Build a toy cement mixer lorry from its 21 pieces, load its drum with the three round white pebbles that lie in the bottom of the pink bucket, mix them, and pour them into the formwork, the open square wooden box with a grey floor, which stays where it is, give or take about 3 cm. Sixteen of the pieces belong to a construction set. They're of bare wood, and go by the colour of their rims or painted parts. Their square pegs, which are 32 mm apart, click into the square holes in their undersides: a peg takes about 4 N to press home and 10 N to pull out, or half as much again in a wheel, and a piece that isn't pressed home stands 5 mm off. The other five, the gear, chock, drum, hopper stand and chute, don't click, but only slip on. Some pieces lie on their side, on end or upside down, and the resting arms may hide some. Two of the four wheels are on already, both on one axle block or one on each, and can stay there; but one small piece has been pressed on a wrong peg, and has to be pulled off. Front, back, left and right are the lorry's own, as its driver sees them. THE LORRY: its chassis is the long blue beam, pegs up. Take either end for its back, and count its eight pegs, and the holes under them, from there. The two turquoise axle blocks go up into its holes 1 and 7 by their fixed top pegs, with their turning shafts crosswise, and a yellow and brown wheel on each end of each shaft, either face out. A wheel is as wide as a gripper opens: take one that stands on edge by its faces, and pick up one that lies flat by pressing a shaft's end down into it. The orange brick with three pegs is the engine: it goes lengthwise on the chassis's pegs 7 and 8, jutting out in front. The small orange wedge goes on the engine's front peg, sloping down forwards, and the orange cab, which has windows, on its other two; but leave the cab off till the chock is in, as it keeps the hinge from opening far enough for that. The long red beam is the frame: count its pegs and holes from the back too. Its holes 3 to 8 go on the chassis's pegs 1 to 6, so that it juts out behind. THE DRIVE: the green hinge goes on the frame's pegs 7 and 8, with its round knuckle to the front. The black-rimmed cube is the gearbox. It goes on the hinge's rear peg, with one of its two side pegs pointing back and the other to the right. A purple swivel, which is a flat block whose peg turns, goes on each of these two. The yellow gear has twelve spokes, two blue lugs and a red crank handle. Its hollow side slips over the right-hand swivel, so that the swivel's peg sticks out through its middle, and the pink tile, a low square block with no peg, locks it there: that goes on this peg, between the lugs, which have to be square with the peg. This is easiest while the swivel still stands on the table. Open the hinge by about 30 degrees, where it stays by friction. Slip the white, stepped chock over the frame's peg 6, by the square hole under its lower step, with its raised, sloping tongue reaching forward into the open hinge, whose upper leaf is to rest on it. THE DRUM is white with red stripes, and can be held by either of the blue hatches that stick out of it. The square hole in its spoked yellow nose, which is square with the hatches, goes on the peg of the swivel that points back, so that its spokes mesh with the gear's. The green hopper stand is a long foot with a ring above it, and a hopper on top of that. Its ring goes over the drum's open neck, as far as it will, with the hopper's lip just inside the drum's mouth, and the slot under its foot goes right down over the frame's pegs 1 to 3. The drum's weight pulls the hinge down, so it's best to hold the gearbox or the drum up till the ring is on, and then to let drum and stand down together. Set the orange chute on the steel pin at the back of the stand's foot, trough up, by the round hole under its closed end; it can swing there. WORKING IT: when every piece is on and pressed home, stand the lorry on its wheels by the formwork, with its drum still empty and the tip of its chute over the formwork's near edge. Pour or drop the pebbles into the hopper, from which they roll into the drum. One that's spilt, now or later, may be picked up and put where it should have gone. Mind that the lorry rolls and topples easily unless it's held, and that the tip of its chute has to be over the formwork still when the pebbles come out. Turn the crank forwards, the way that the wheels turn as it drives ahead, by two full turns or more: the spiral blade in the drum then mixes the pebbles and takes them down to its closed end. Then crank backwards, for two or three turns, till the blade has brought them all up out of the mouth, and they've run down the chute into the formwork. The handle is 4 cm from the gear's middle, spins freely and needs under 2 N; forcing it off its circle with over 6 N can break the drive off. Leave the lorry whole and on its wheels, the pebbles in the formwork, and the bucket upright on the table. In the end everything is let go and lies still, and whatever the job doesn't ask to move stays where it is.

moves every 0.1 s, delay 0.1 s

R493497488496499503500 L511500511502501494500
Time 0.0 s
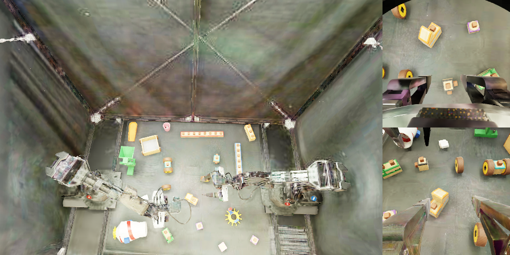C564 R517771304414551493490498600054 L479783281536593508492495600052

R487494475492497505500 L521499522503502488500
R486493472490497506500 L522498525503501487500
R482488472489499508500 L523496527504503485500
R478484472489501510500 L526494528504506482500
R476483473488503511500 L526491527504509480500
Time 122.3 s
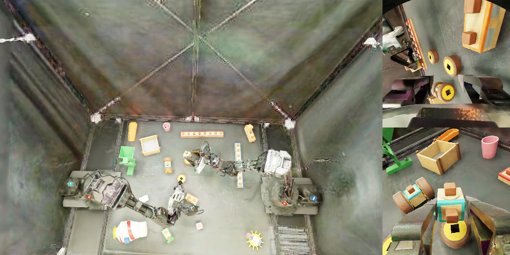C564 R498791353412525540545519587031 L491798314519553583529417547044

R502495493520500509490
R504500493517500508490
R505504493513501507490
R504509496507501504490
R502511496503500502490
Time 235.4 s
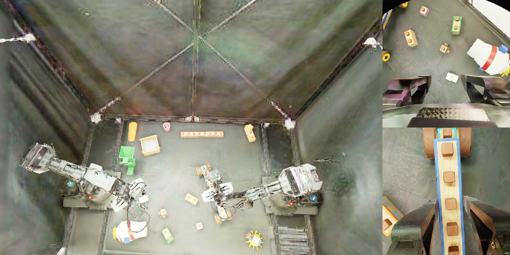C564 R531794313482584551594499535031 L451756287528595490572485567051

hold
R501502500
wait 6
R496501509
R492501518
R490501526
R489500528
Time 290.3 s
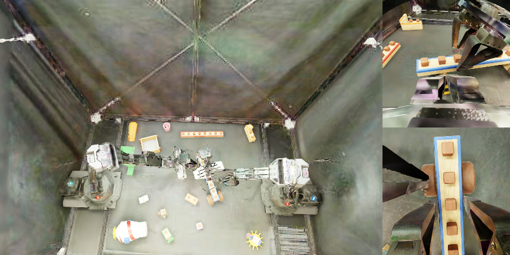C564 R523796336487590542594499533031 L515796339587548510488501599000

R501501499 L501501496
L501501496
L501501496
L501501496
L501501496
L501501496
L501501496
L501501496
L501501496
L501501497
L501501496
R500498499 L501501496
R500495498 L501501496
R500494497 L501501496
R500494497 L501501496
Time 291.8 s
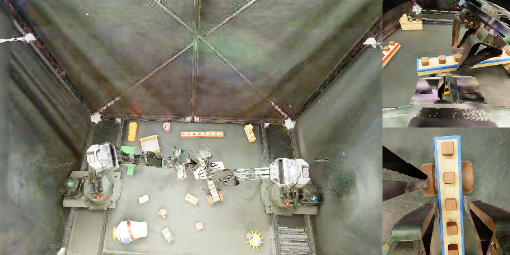C564 R524796336487590541595498533031 L515796339587548510488501599000

R499495498 L501501496
R498497499 L501501496
R497497498 L501501496
R498497499 L501501496
R498497499 L501501496
R498497499 L501501497
R497496499 L501501496
R498497499 L501501497
R498497499 L501501496
R498497499 L501501496
R498496499 L501501496
R498496499 L501501497
R498497499 L501501497
R498498500 L501501497
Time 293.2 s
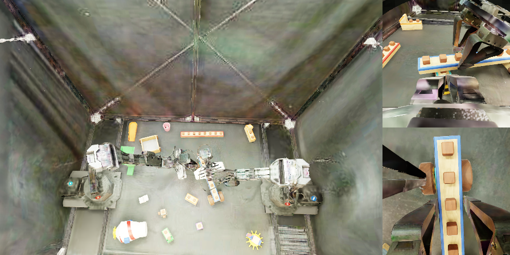C564 R524796335488590541594498533031 L515796339587548510488501599000

L501501496
L501501496
L501501497
L501500497
L501501497
R498499500 L501501496
R497498499 L501501496
R497499499 L501501496
R496499499 L501501496
R497499500 L501501496
R497500499 L501501496
R497500499 L501501497
R497500499 L501501497
L501501497
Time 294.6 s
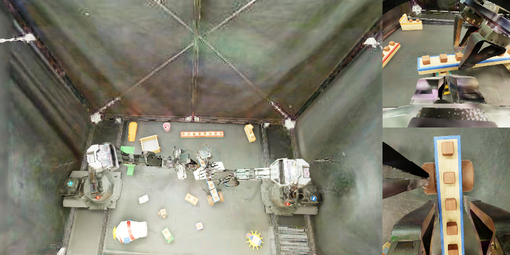C564 R523795335487590542594499533031 L515796339587548510488501599000

R500502500 L501501497
R500502500 L501502496
R500502500 L501501496
R501502500 L501501496
R501502500 L501501497
R501502500 L501501497
L501501496
L501501496
L501501497
L501501497
R501502500 L501502496
R501503500 L501501497
R502504500 L501501497
R502505500 L501501496
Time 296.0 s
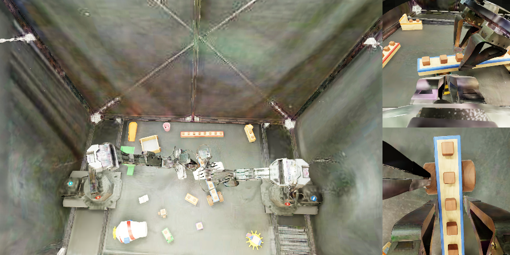C564 R523795335487590541594499533031 L515796339587548510488501599000

R502506500 L501501497
R503506500 L501500496
R503505500 L500502496
R503504500 L501501496
R504504500 L501501496
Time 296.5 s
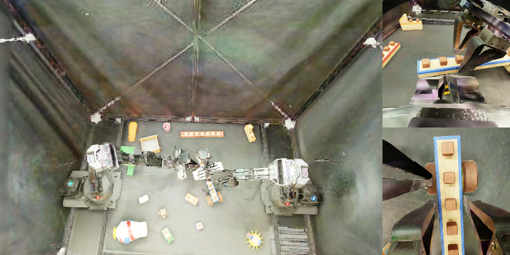C564 R522796335486590542594499534031 L515796339587548510488501599000

R504504500 L501501497
R504504500 L500502496
R504504500 L501501497
R503503500 L501501496
R503502500 L501501497
R502502500 L501501496
R502502500 L500502496
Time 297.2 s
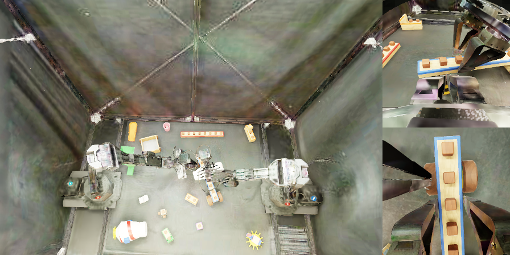C564 R522796335486590542594499533031 L515796339587548510488501599000

R504502500 L501501496
R505501500 L501501496
R505501500 L500502496
R506501500499500498490 L501501496
R505502499 L500502496
R505503499 L501501496
R504504498498500499490 L500502496
R503504499 L500502497
R503504499 L500502496
R503504499 L501501496
R504504499 L500502496
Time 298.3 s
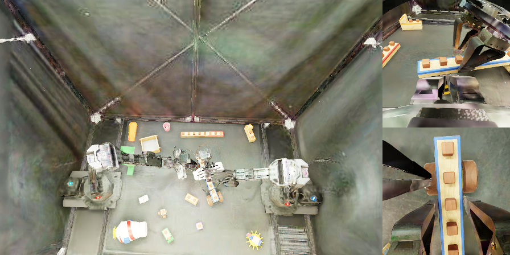C564 R523796335486590541594499534031 L515796339587548510488501599000

R504504499 L500502497
R504504499 L501501496
R504504499 L500502497
R504504498 L500502496
R503503499 L501501496
R504500499 L501501497
R504498499 L500502496
R504496499 L501501497
R503495500498501498490 L500502496
R503496501 L501501497
R501498502 L500502497
R499497503 L500502497
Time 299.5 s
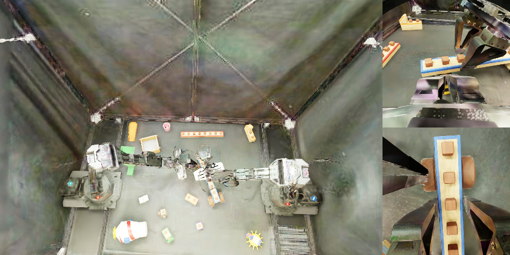C564 R524797334488591540594498534031 L515796339587548510488501599000

R499498503 L500501497
R499498503 L500501498
R499497503
R499498503 L500502499
R499497503 L499502499
R499498504
R499497504
R500497503
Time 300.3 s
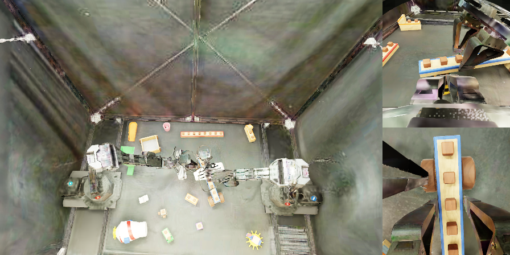C564 R524796334488591539594498533031 L515796338587548509489500599000

R500498503
hold
hold
L499502501
hold
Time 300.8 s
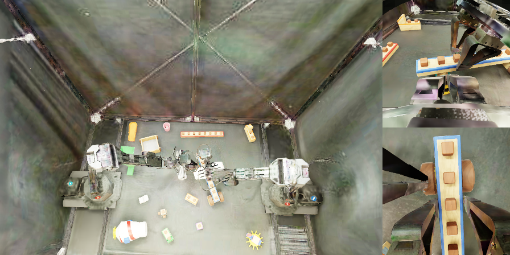C564 R524796335488591540594498533031 L515796338587548509489500599000

hold
hold
hold
hold
hold
hold
hold
hold
hold
hold
hold
hold
hold
R501499500
R501498500
R502498500
R501498500
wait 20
R501500501
R502500500
hold
L499502500
hold
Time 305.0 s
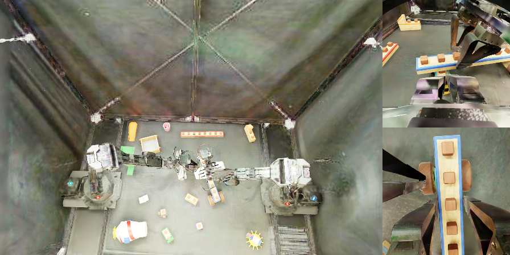C564 R525796335488591539594498533031 L515796338587548509489500599000

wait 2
R499501500500499501490
R498503500
R496502499
R496502499500499501490
R497502499
